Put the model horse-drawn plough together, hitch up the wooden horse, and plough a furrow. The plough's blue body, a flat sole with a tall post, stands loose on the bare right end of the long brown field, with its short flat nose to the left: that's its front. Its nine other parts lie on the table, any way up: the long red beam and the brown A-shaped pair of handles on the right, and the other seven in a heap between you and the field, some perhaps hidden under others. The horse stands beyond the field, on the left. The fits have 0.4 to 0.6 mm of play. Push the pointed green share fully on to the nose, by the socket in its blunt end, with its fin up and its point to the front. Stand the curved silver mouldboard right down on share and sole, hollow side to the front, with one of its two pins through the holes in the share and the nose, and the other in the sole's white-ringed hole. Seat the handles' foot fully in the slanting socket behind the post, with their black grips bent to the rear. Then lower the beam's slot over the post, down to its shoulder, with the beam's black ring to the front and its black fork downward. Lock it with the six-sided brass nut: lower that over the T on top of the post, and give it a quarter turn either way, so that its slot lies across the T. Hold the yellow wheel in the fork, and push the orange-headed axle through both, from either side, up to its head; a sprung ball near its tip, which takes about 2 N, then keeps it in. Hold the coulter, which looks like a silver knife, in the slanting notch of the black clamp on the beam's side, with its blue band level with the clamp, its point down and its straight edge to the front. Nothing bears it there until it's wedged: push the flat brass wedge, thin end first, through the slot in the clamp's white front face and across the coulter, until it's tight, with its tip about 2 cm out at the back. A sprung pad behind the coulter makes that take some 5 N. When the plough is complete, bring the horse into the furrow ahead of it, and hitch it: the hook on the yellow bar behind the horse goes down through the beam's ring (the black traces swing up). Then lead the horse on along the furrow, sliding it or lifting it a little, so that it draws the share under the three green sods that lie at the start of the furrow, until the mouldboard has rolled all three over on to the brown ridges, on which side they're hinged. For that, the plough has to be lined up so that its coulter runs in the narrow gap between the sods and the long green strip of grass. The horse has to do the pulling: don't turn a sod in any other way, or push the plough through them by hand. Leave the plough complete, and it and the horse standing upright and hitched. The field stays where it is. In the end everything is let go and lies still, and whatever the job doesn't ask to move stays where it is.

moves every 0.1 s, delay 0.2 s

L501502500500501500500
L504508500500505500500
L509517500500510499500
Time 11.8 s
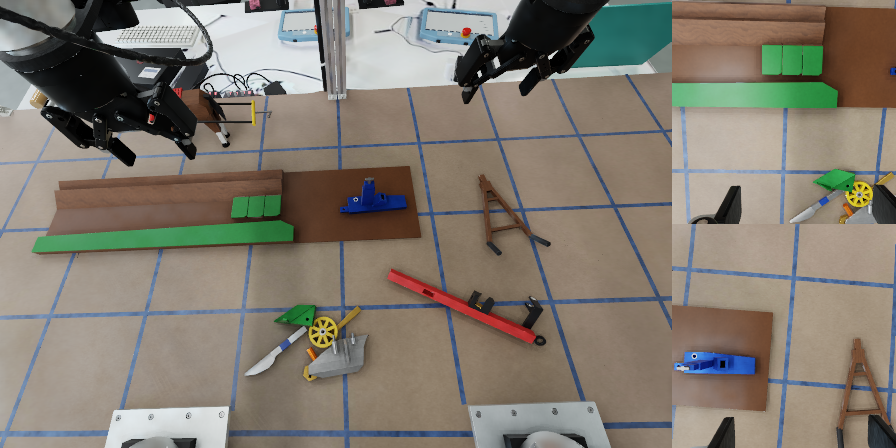C566 R556591344499599516599499511088 L434587314504600497600496505088

L515529499500517499500
L522542498500524498500
L528553495500531497500
L534564491500537497500
L538573486500543496500
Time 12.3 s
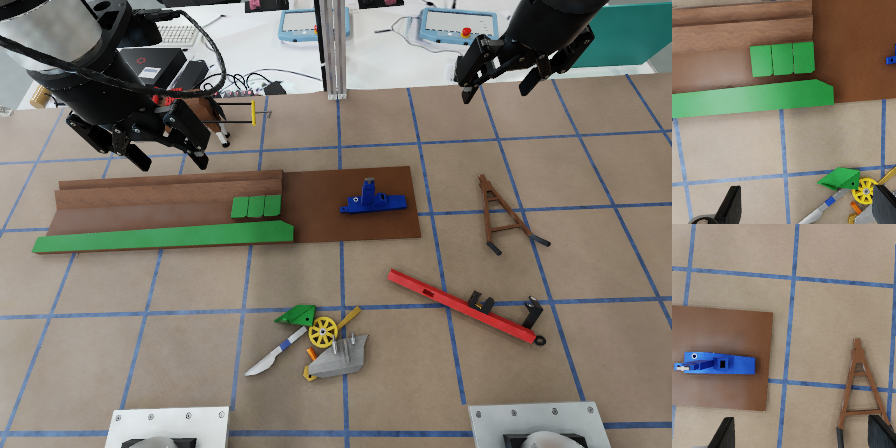C566 R556591344499599516599499511088 L437593314505600496600495493088

L542580480500547496500
L544586473501551495500
L545589466501553495500
L545591459501555494500
L543590453501556494500
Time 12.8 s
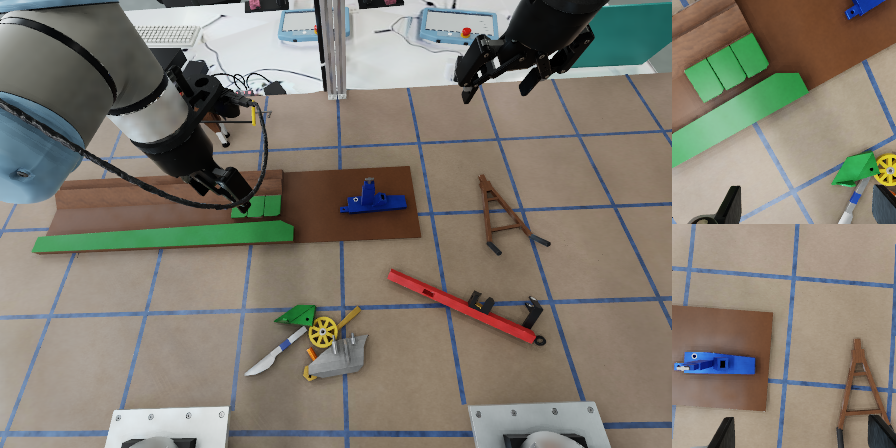C566 R556591344499599516599499511088 L449614310507600494586491450088

L541588447501556494500
L538584442501555494500
L534578439501552494500
L529571438501549494500
L524564440501545494500
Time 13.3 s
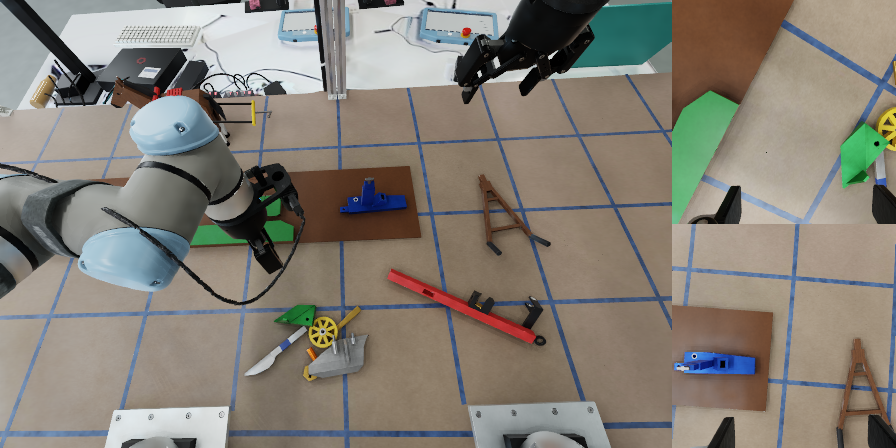C566 R556591344499599516599499511088 L461641296508599491544488411088

L520555444501541494500
L515546450501535495500
L512536459500528496500
L508526469500520497500
L505516480500513498500
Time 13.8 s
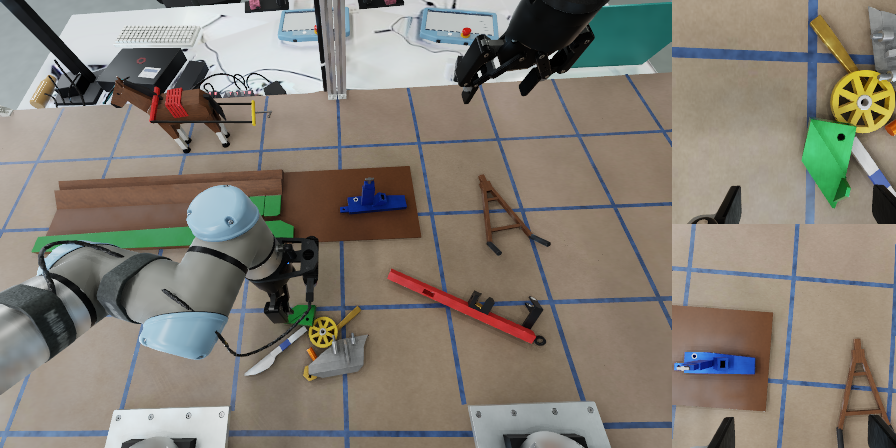C566 R556591344499599516599499511088 L468660279509599488500488401088

L503510488500508499500
L502505494500504500500
L501503497
L501501498
hold
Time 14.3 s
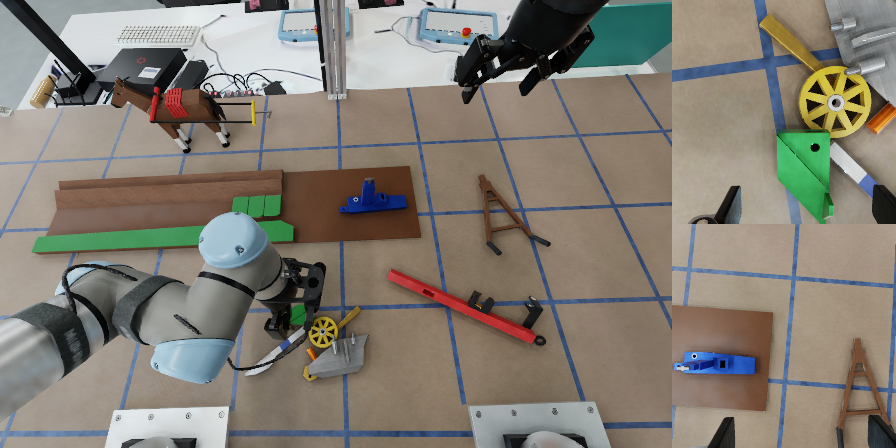C566 R556591344499599516599499511088 L470665273509599486486488402088

hold
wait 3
L500504500500500499472
L501508499500500499472
L501511499500500499472
L502513498
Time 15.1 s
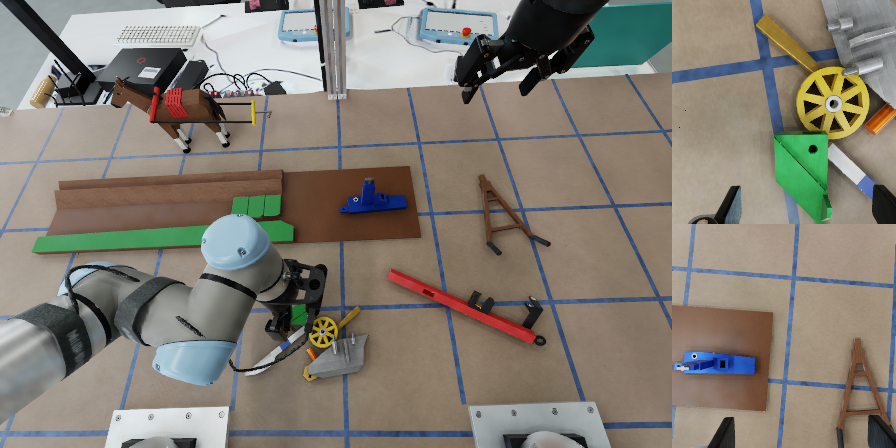C566 R556591344499599516599499511088 L470665272509599486485488402088

L501514498499499500485
L502513498
L502513498
L502511498
L502510499
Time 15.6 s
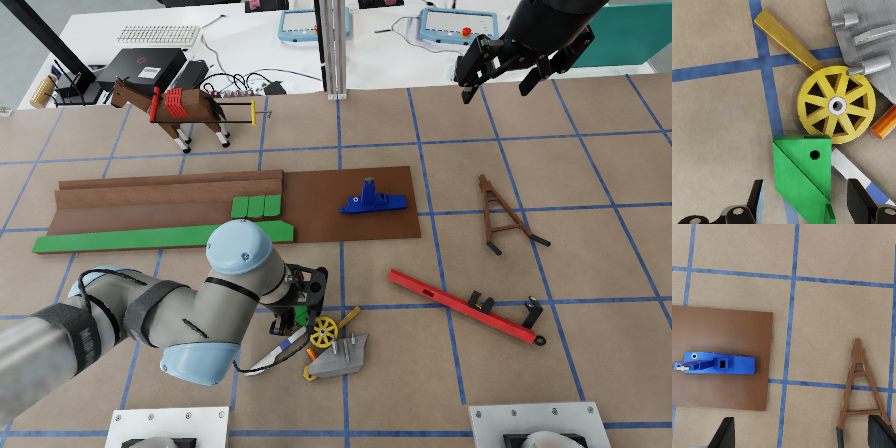C566 R556591344499599516599499511088 L471669272509599486486487402060

L502509499
L501507499
L501507499
L501506499
L501506499
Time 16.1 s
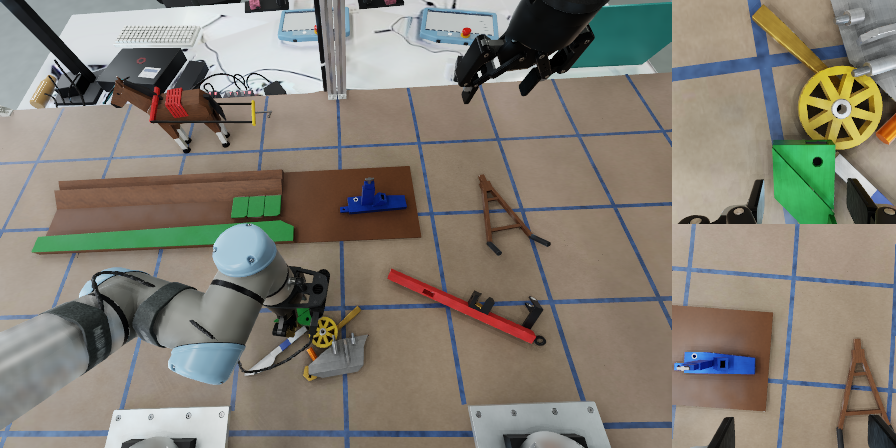C566 R556591344499599516599499511088 L471672271509599486486487402060

L501506499
L501505499
L501505499
L501505499
L501505499
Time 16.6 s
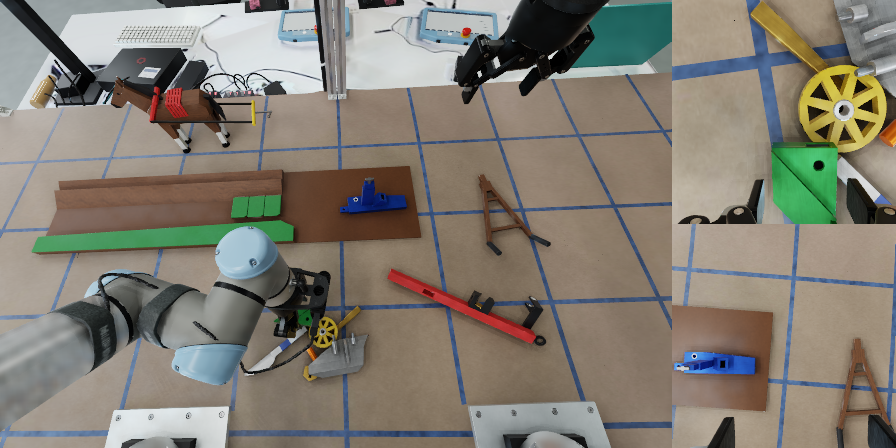C566 R556591344499599516599499511088 L471673271509599486486487402060

L501504500
L501504500
L501504500
L501504499
L501504499
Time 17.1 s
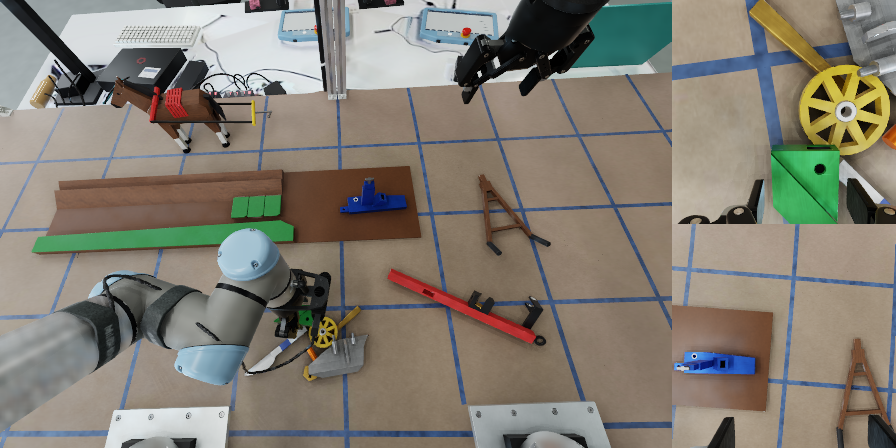C566 R556591344499599516599499511088 L471675271509599486486487402060

L501504499
L500504499
L500503500
hold
hold
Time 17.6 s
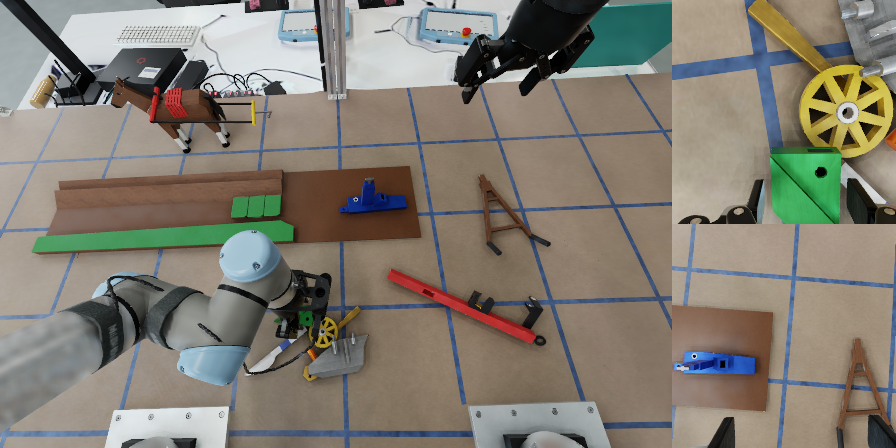C566 R556591344499599516599499511088 L471676271509599486486487402060

hold
hold
L500500500500500499460
L500500500500500499460
L500500500500500499460
hold
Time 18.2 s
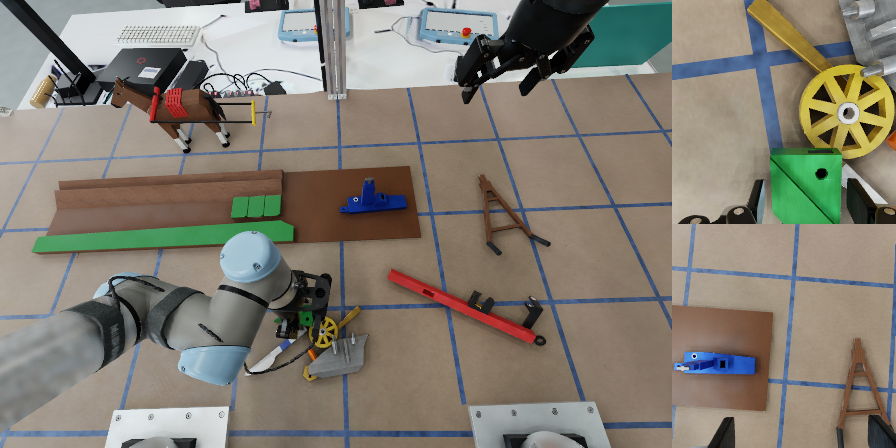C566 R556591344499599516599499511088 L472676271509599486486487402060

L500499500500500500460
L500499500500500500460
L500499500500500500460
hold
hold
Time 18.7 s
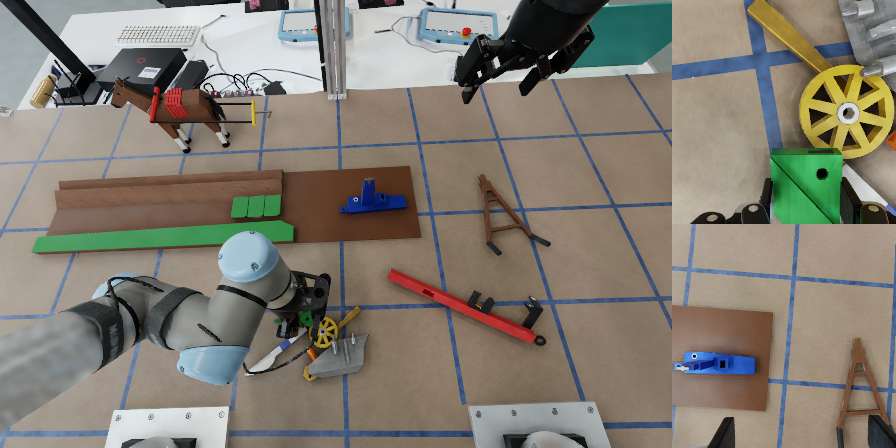C566 R556591344499599516599499511088 L472676270510598485486487402046

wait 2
L500492501
L500483501
L500470501
L500459501
L500465501
L500474500
L500484500
L500492500
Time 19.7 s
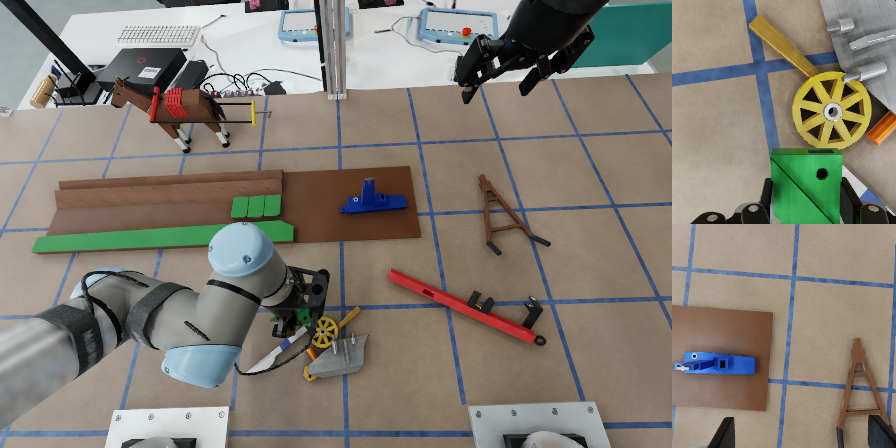C566 R556591344499599516599499511088 L471668270510598485486487402046

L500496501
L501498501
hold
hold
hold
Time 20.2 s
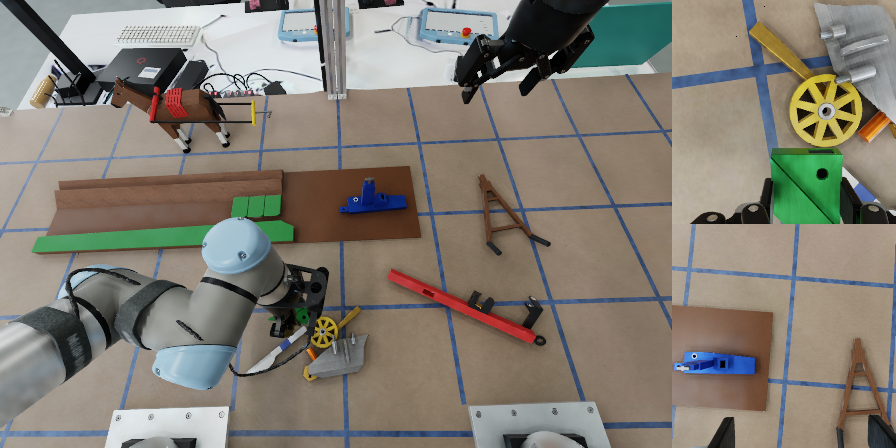C566 R556591344499599516599499511088 L471665270510598485486487402046

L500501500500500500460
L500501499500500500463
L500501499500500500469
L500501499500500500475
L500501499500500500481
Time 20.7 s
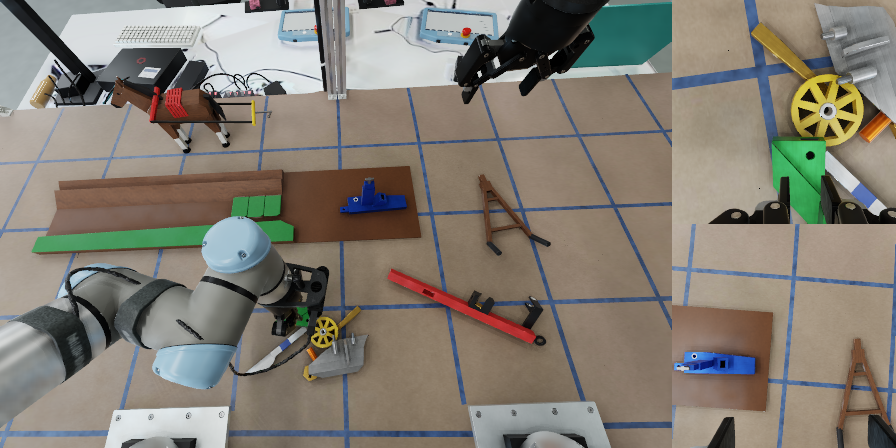C566 R556591344499599516599499511088 L472665271510598486486487402022

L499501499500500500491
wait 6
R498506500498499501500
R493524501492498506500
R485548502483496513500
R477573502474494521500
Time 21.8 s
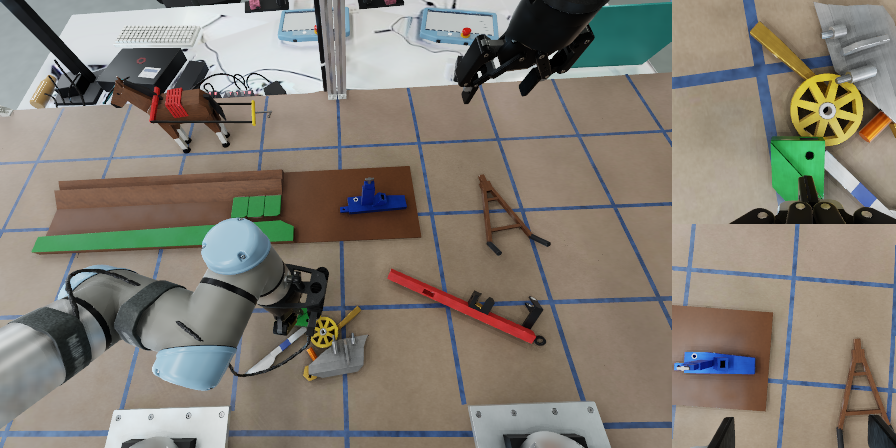C566 R556591344499599516599499511088 L471665270510598486486487402000

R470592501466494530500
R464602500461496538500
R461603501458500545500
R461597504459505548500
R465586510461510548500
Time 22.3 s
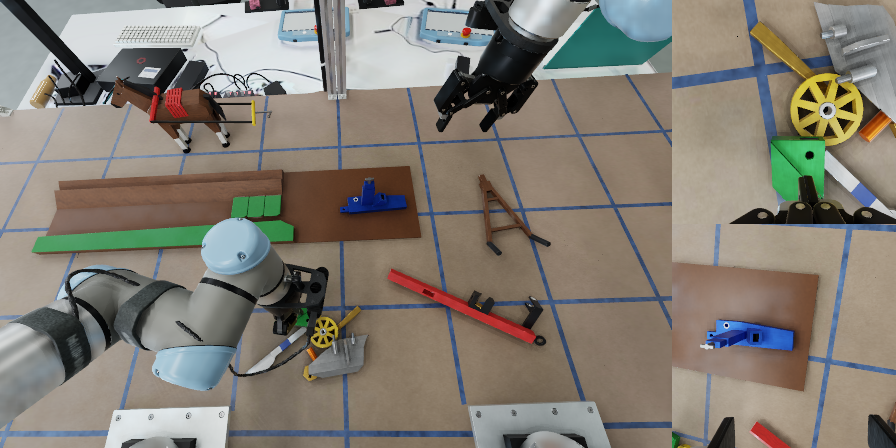C566 R549614344476596487596526513088 L471665271510598486486487402000

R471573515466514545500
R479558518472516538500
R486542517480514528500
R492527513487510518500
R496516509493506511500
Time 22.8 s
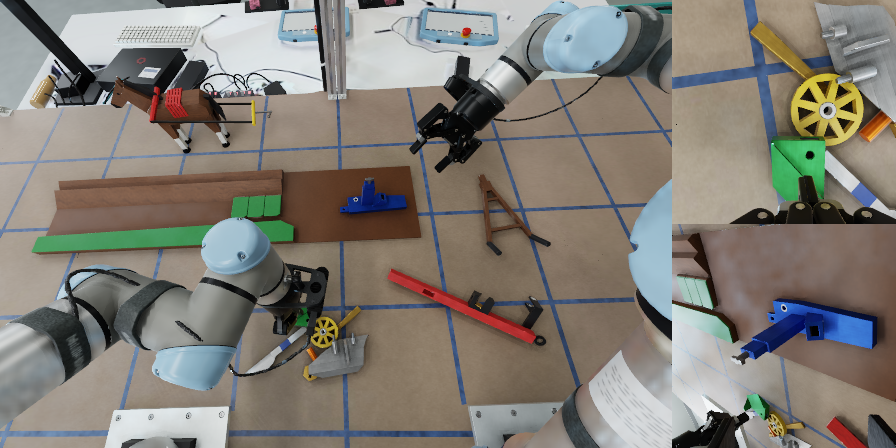C566 R539639346434564459573567487088 L471665271510598486486487402000

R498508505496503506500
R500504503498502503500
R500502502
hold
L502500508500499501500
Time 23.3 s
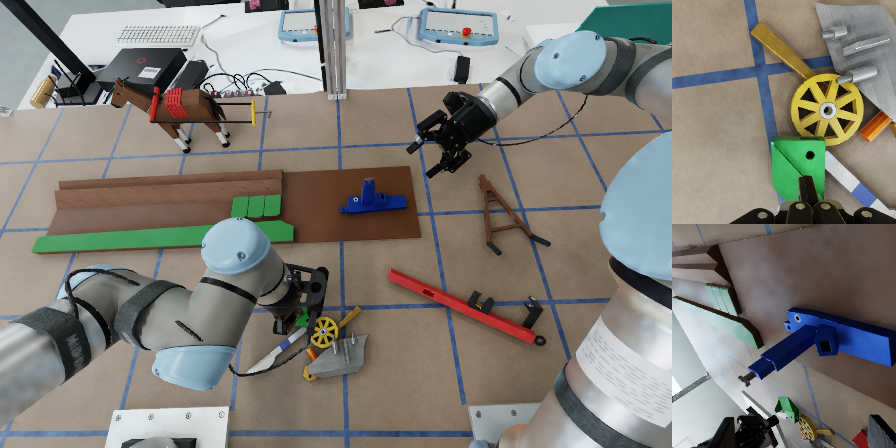C566 R537644349424551459563574477088 L471665271510598486486487402000

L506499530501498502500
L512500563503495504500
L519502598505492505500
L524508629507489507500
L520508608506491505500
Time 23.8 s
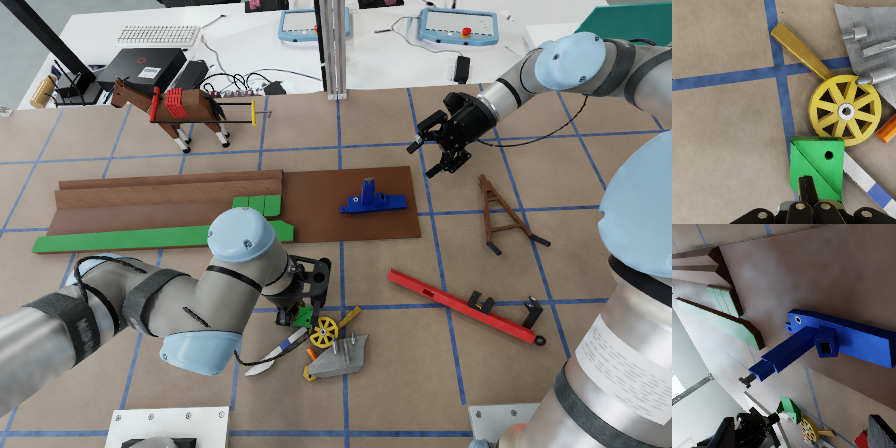C566 R538644349424551460562574476088 L473665277509599487488488401000

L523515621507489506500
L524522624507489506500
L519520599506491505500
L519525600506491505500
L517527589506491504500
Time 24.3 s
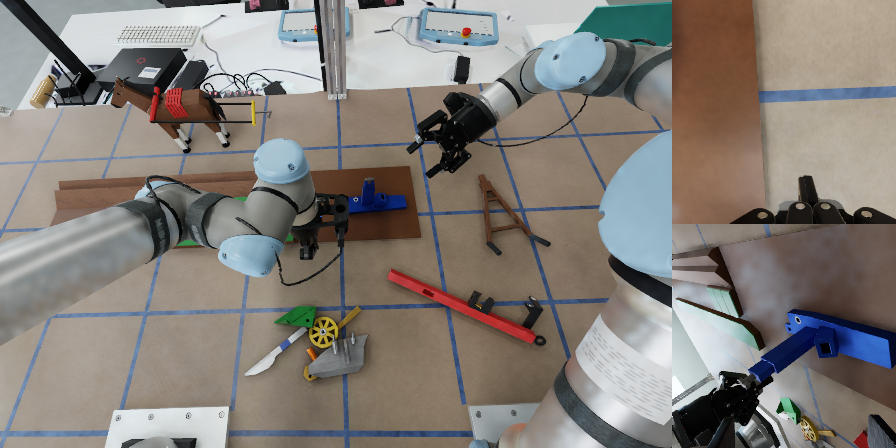C566 R538644349424551460562574476088 L479668313504600494499494400000

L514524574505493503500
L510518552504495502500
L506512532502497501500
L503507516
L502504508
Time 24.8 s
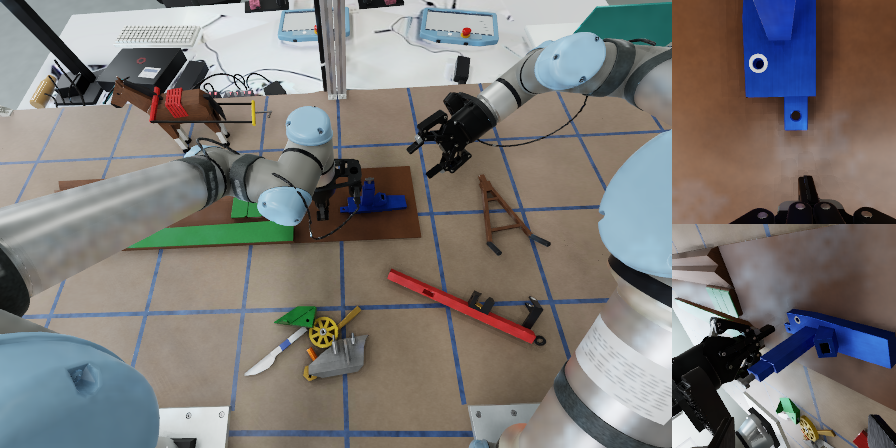C566 R538644349424551460563574476088 L484674337500600500507500400000

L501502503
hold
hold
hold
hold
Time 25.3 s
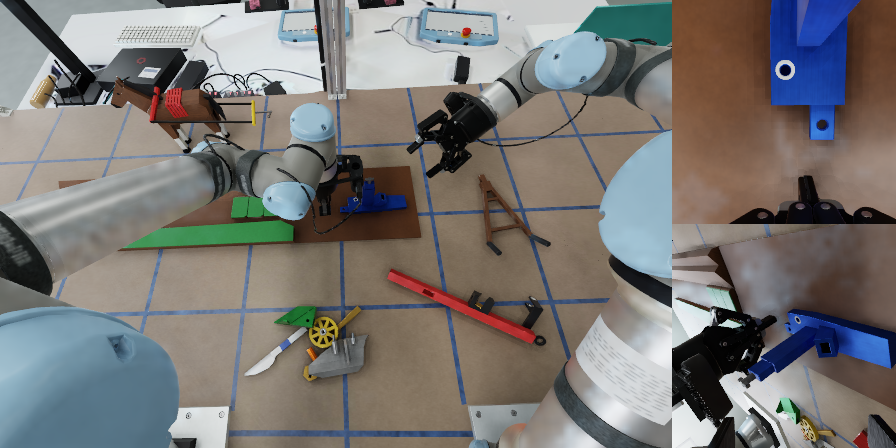C566 R538644349424551460563574476088 L485676340500600501508501400000

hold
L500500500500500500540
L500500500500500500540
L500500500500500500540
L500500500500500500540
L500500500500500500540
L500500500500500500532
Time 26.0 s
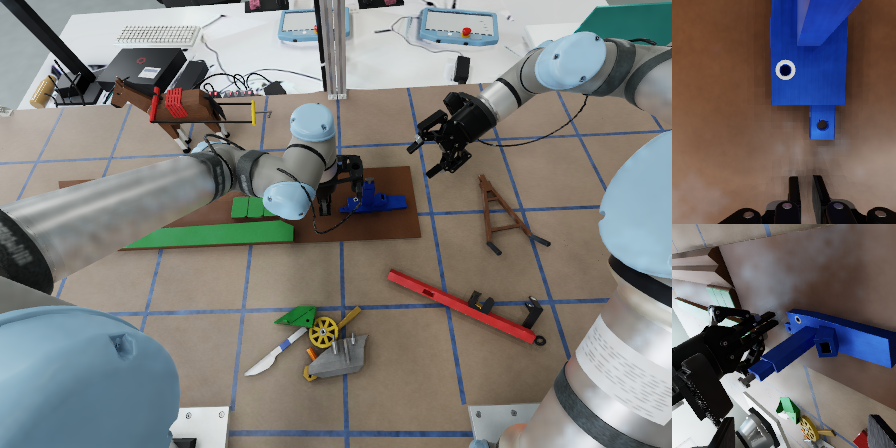C566 R538644349424551460562574476088 L485676340500600501508501400021

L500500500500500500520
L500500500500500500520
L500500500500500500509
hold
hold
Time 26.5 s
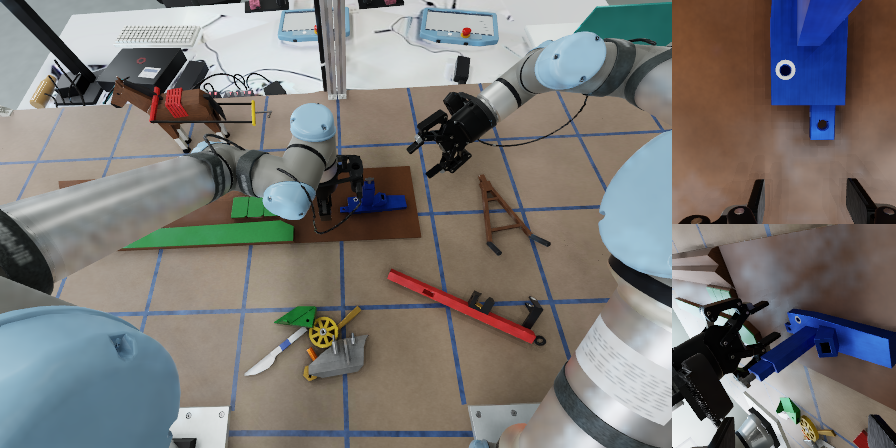C566 R538644349424551460562574476088 L485676340500600501508501400060

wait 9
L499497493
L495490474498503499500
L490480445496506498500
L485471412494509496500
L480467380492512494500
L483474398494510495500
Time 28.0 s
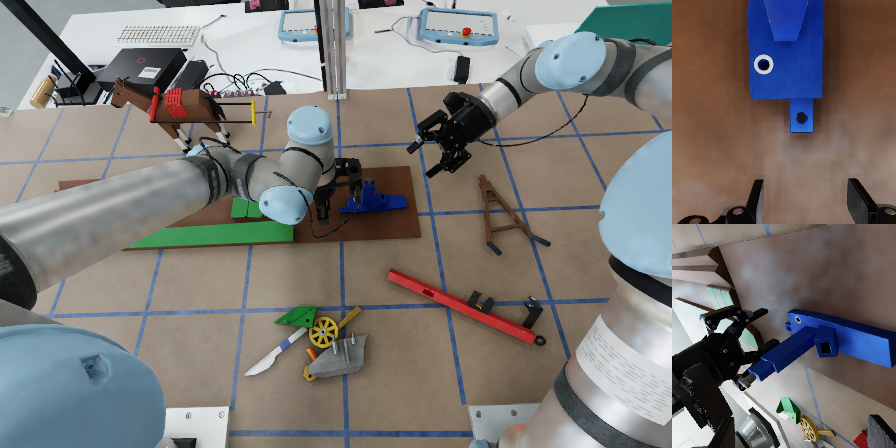C566 R538644349424551460562574476088 L483674335500600499506499400060

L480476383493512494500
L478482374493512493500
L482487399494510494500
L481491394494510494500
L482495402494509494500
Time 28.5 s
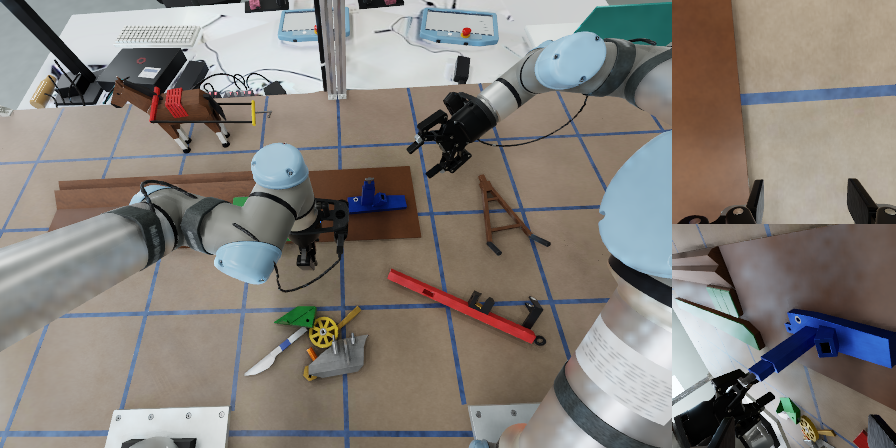C566 R538644349424551460562574476088 L478666302505599491494492401060

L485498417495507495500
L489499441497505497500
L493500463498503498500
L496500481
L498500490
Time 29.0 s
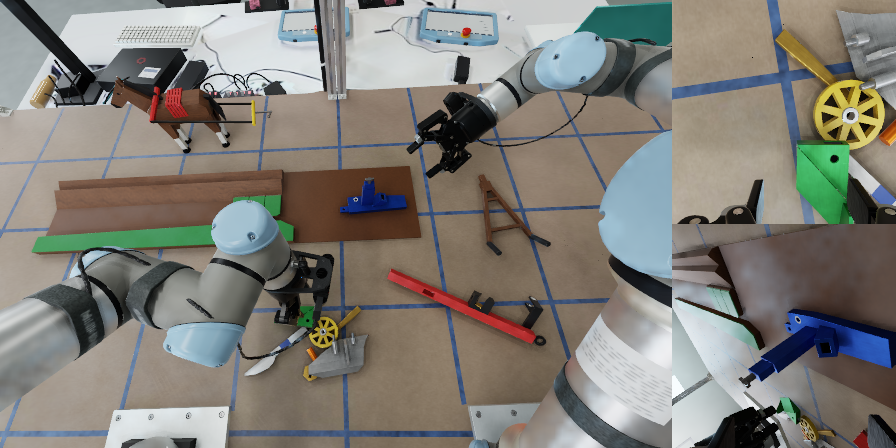C566 R538644349424551460562574476088 L473664275510598485485487402060

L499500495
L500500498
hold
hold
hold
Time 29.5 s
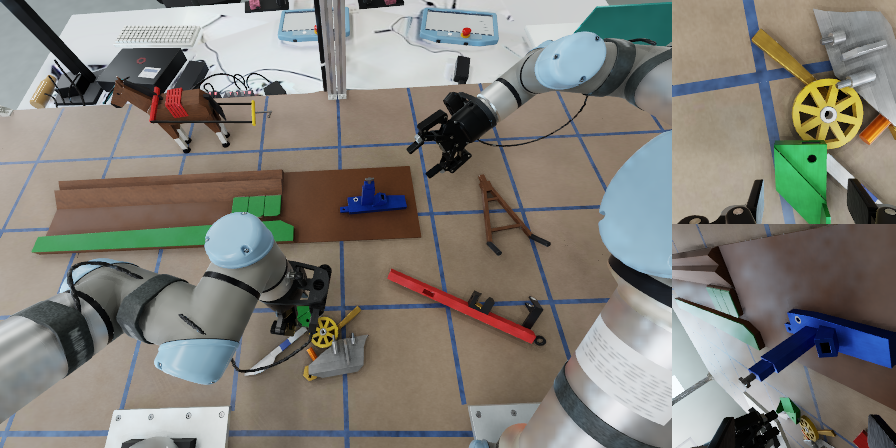C566 R538644349424551460562574476088 L473664271510598485484486402060

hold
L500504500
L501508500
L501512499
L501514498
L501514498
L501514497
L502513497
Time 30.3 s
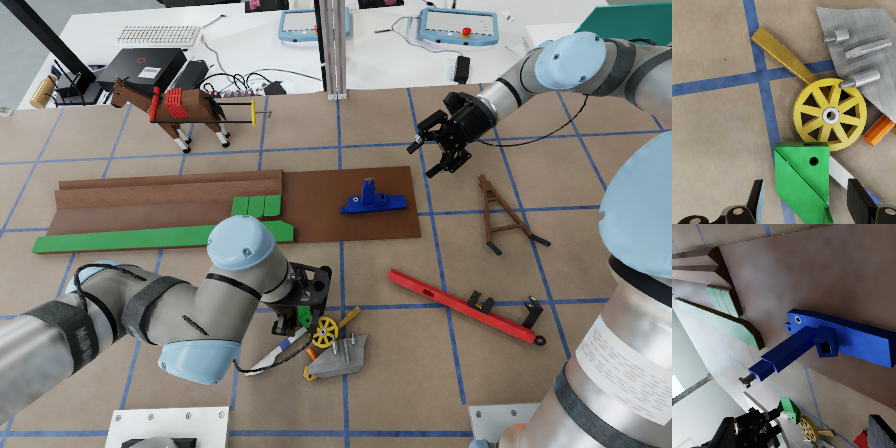C566 R538644349424551460562574476088 L473666271510598485484487402060

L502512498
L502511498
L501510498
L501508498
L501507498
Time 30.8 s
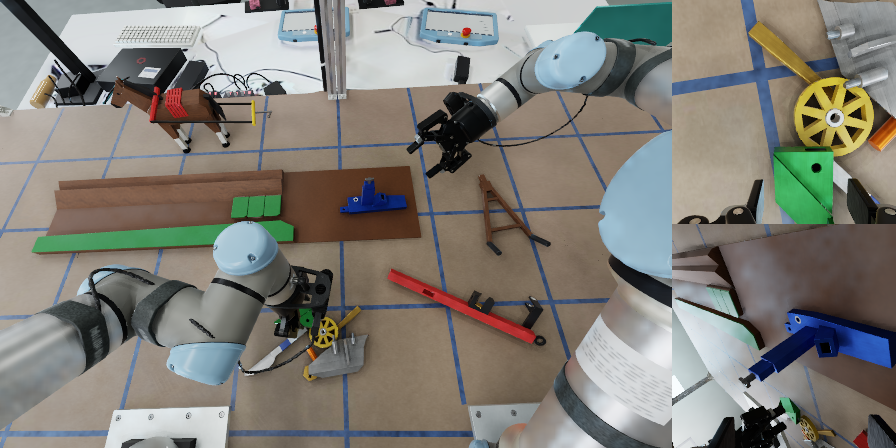C566 R538644349424551460562574476088 L473670271510598485484487402060

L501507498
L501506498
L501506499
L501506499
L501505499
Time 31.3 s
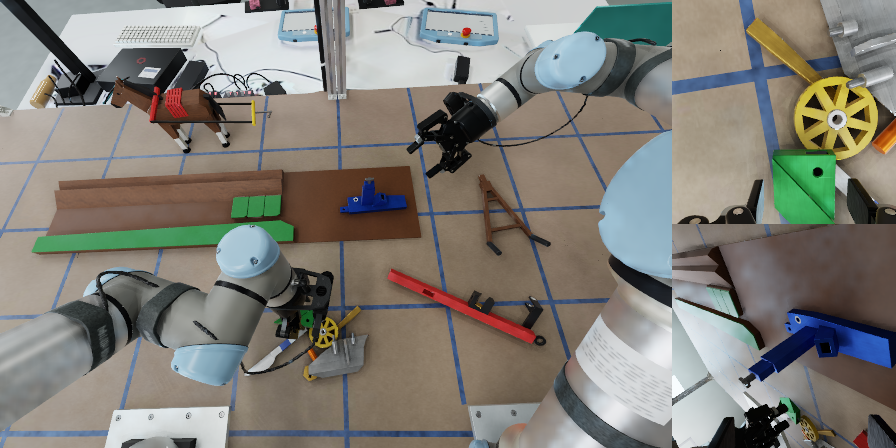C566 R538644349424551460562574476088 L473672270510598485484487402060

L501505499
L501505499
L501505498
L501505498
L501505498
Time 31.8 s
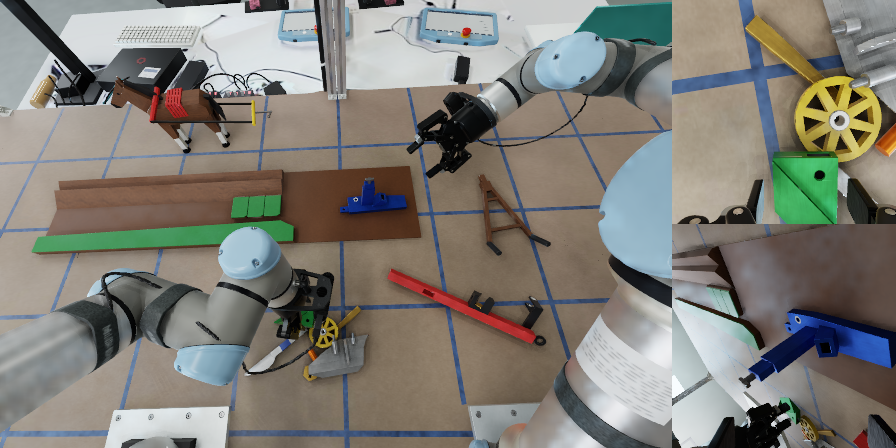C566 R538644349424551460562574476088 L473673270510598485484487402060

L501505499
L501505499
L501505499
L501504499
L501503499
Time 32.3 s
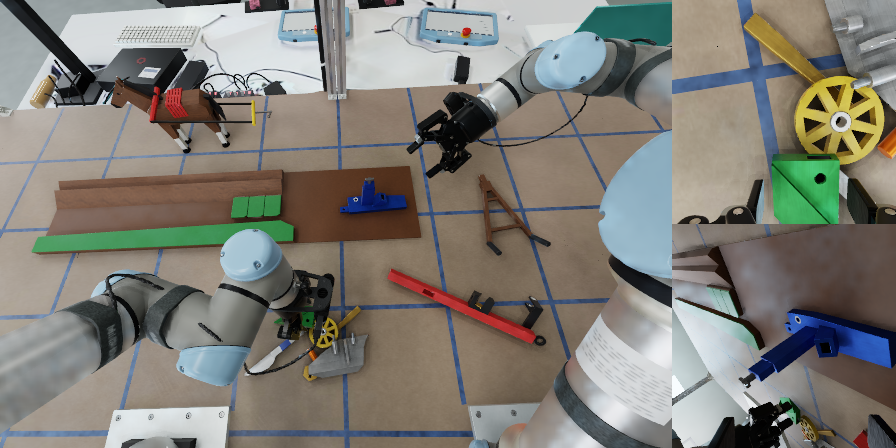C566 R538644349424551460562574476088 L473674270510598485484487402060

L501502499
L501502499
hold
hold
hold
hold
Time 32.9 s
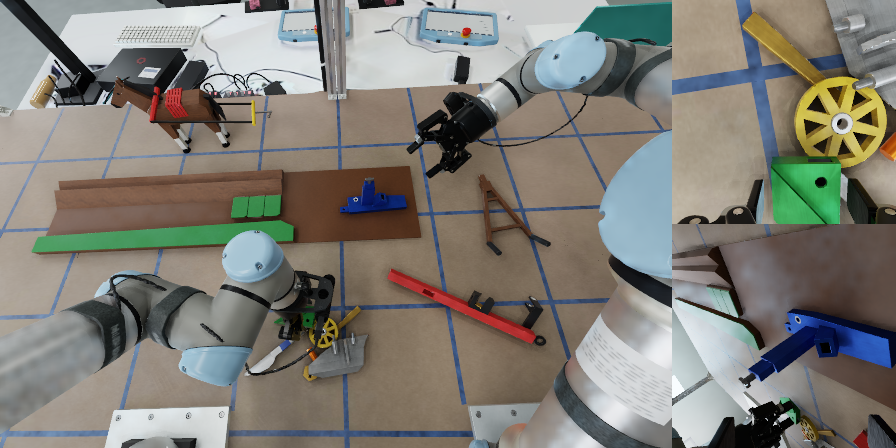C566 R538644349424551460562574476088 L474675270510598485484486402060

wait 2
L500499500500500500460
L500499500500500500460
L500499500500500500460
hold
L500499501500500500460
